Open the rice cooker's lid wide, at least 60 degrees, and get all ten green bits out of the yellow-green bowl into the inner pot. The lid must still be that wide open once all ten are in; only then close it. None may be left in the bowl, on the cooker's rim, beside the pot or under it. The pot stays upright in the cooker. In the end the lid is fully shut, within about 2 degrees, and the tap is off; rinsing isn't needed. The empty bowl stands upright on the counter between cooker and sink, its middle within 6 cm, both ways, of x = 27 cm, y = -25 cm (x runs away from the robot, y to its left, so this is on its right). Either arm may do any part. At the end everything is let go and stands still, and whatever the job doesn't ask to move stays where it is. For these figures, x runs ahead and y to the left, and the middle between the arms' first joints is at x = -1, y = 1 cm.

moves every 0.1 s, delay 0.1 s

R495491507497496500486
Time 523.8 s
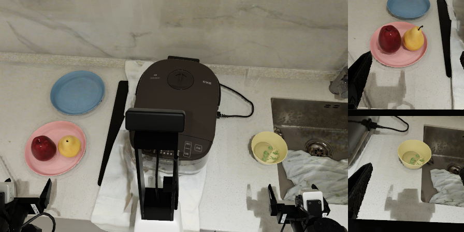C560 R572691311501535594600497500101 L405694315499533594600498501101

R490481514493491500486
R483474524489486499473
R478474531486483499480
R477481533486485499469
R475488533487485498479
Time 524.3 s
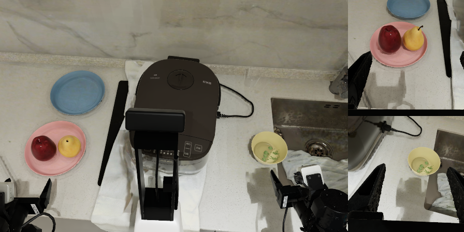C560 R566681319486544588598497517066 L405694315499533594600498501101

R479493530489489497488
R474496529490488498479
R465498528490484499480
R468499529490486497489
R478501520493491498500
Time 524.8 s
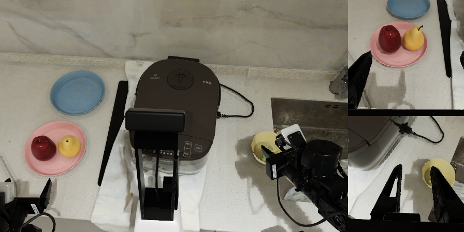C560 R556676333472557577593497536031 L405694315499533594600498501101

R476504518494491498482
R472505520494490498482
R466505525494488498490
R475507517495491498500
R473509514494492497492
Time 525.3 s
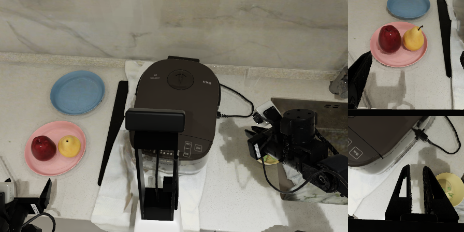C560 R545676343463564567587498550014 L405694315499533594600498501101

R468509514494490497492
R461509518495488497500
R472511512495492498500
R471513510496492498496
R467513509496491497500
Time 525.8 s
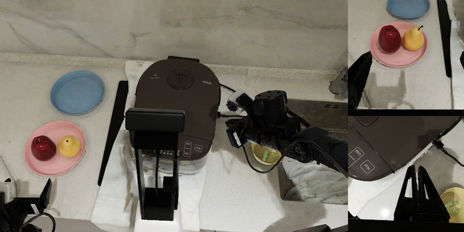C560 R533679349458570557580498561001 L405694315499533594600498501101

R463513510496490497500
R471513507496492498500
R475513505496493498500
R478511503497494498500
R478509502498494499500
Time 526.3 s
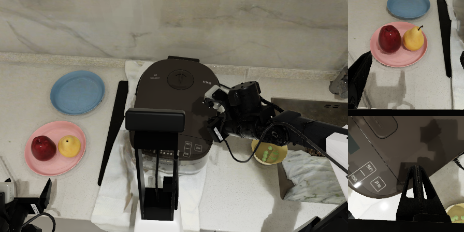C560 R521683353454574549572499569000 L405694315499533594600498501101

R482508501498495499500
R485506501499496499500
R487505501499496499500
R489504501499497499500
R490504501
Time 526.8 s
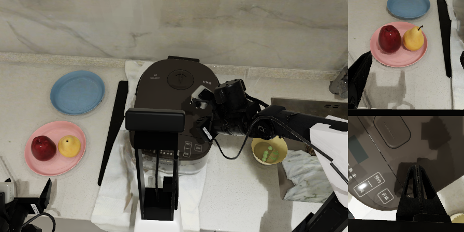C560 R514686354453576544568499573000 L405694315499533594600498501101

R490504501499497500500
R490503501499497500500
R492502501
R494501500
R496500500
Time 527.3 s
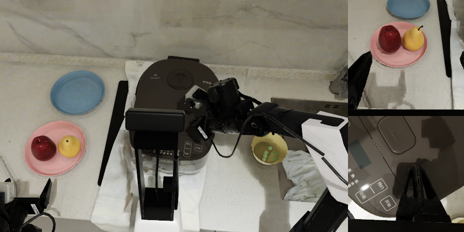C560 R511687355452577542566500575000 L405694315499533594600498501101

R497499500
R498500500
R498500500
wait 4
R500508500
R500515500500499500500
R501520499
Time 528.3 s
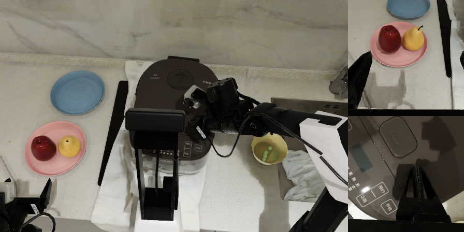C560 R510688355451576542565500576000 L405694315499533594600498501101

R502519500
R502514500500499499500
R502511500
R502510500
R502510500
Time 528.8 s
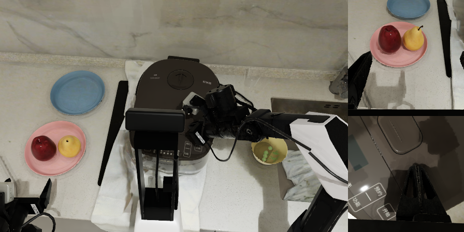C560 R510694355450576541564500577000 L405694315499533594600498501101

R502510499
R503512499
R503512498
R503511498497501498500
R503511497497501497500
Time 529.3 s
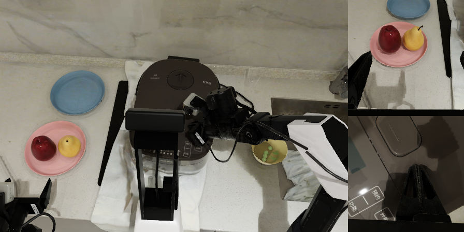C560 R509695356449574543564499577000 L405694315499533594600498501101

R503510497498500497500
R503510497498500497500
R503510497497500497500
R503509497498500498500
R503509498498500498500
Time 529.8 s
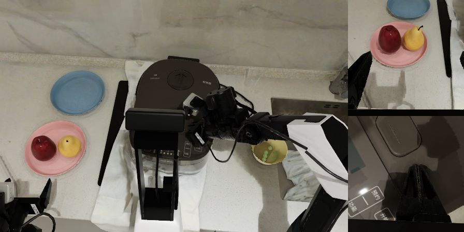C560 R509695356449575543564499577000 L405694315499533594600498501101

R503509498498500498500
R503509497498500497500
R503509497498500497500
R503509498498500497500
R503509497498500498500
R503509497498500498500
R503509497498500497500
R503509497497500497500
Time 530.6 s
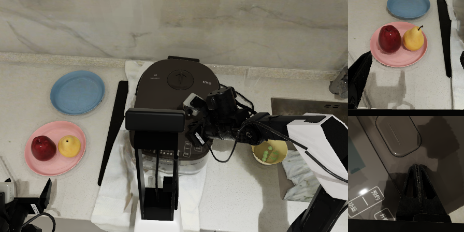C560 R509695356449574543564499577000 L405694315499533594600498501101

R508494494497501498500
R513480490497501498500
R524476488498502500514
R530473492500503504507
R537478492500504504500
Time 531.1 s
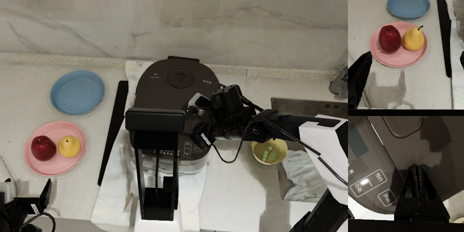C560 R515692352451578539565502576005 L405694315499533594600498501101

R540484494500506504500
R542488496499506504505
R544491497499507504505
R531492499501506503500
R528494504502505503508
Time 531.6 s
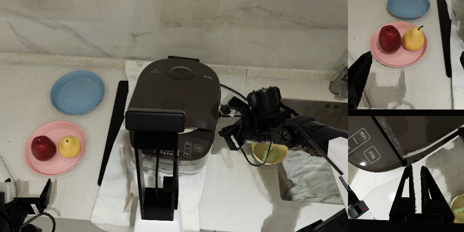C560 R532690348450578538570510571008 L405694315499533594600498501101

R531497507501504505508
R540502509500507504500
R529500508501506502500
R527503510501506502507
R527507512501505504507
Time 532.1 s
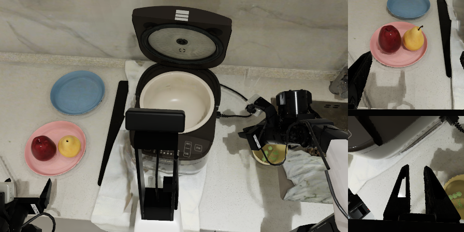C560 R545692349448576539573516566017 L405694315499533594600498501101

R535513514499507503505
R525509511500505501500
R525510512499505502508
R527510513500504503508
R534515516499506503505
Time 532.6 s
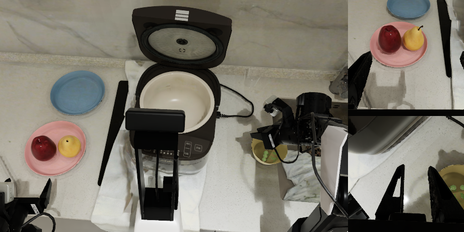C560 R557699352446575539576523561027 L405694315499533594600498501101

R524510513500504502500
R524511513499504501508
R527512514500504502508
R533514517500505503505
R524511512499504502500
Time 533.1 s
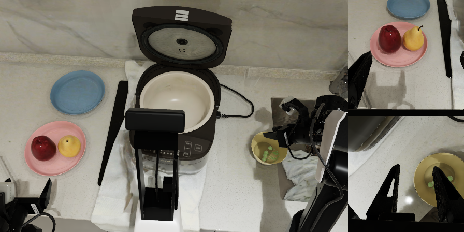C560 R570706357446574540579529555037 L405694315499533594600498501101

R523513512499503502507
R525516514500503502507
R529519516500504502500
R521515512
R513514511
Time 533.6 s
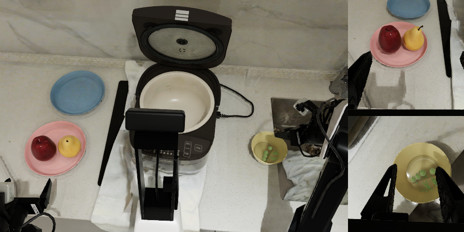C560 R581715361445573540580534549043 L405694315499533594600498501101

R507513510
R505512510503500500500
R503510509
R502507507
R502505507
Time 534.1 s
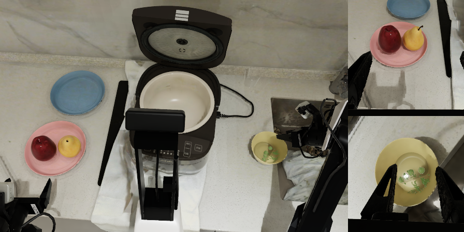C560 R585723363445573540581535547043 L405694315499533594600498501101

R501503507
R501502507
R501502506
R501502507
R500499506
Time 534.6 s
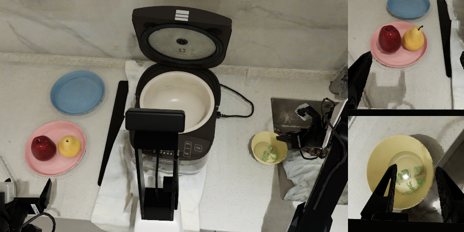C560 R586727364445573540581535547043 L405694315499533594600498501101

R500496506
R500494506503499499500
R500493506503499499500
R500493506503499499500
R500493506503499499500
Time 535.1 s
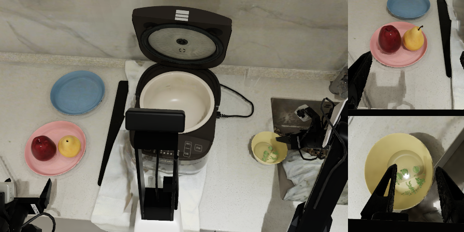C560 R586728364444573540581536547043 L405694315499533594600498501101

R500495505
R499496503
R499497502
R500498501
hold
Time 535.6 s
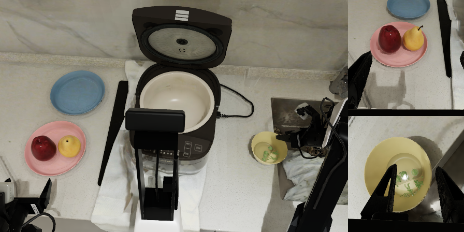C560 R586727365445573541581535548043 L405694315499533594600498501101

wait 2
R500507501
R499514502
R498521502500500500496
R497525500
R498523499
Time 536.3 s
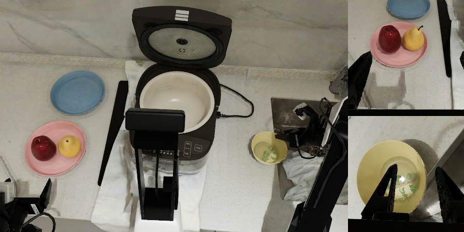C560 R586730367445572543581532549042 L405694315499533594600498501101

R498520498497501500495
R498517498
R498514498
R499512498
R499512498
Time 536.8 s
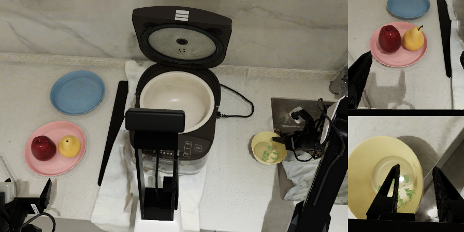C560 R585736368445572542581533548036 L405694315499533594600498501101

R499512498
R499513498
R499510498
R499507498499500501463
R499504497499500500463
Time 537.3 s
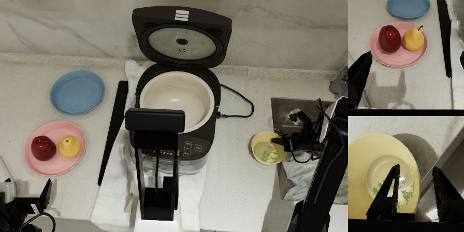C560 R585740368445572542581533548029 L405694315499533594600498501101

R500503497499500500477
R500504498499500500494
R500503498498500500494
R500503498499500500494
R500503498
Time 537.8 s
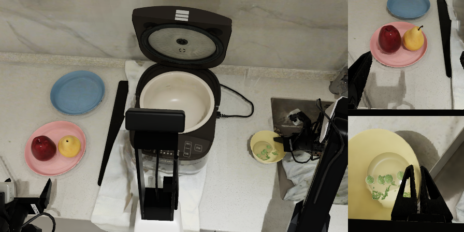C560 R585740368445572542581534548006 L405694315499533594600498501101

R500503498
R500503498
R500503498
R500502499
R500502499
R500502499
R500502499
R500502499
R500502499
R500502499
R500502499
R500502499
R500489499
R500476499
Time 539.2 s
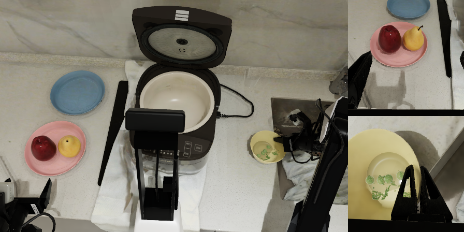C560 R585740368445572542581534548006 L405694315499533594600498501101

R500458500502500498494
R500443507508500496494
R500432510512499494494
R499429509513499493494
R498428507514499492494
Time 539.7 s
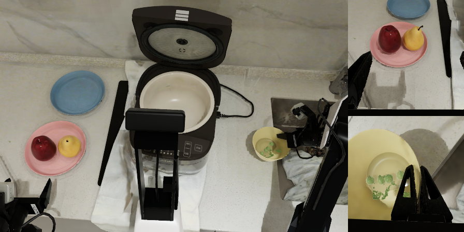C560 R584725365448575541582531548006 L405694315499533594600498501101

R497427506515498492494
R496427505515498492494
R497428505514499491494
R496430504514499491494
R495431504514498492494
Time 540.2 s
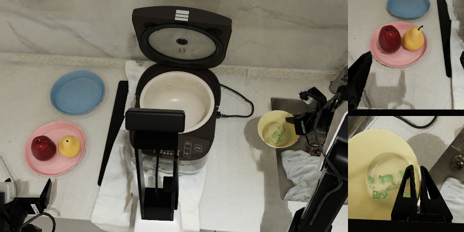C560 R583700366457574551584514552006 L405694315499533594600498501101

R495439504513498493494
R496447506511499494494
R496465504508499497494
R497479502506499499494
R497488500504499500494
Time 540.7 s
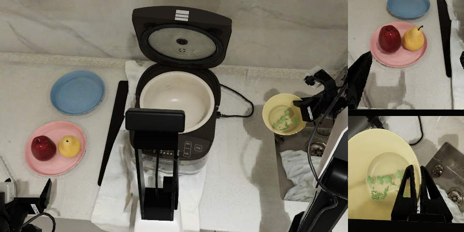C560 R583682368462572558584501554006 L405694315499533594600498501101

R497489500503499500494
R497489500503499500494
R497489500503499500494
R497490501503499500494
R498493500
R499497500
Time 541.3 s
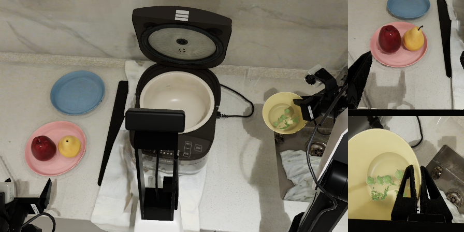C560 R582679368462571560584500554006 L405694315499533594600498501101

hold
hold
hold
R486496504502500498494
R473493508505500496494
R460489508507497495494
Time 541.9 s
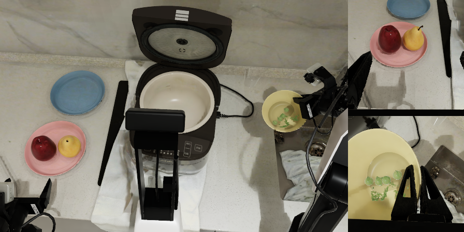C560 R581679369465571562585497552006 L405694315499533594600498501101

R457489507507497495494
R459490507506497496494
R458493507506496497494
R458495508506497496494
R457497508506497496494
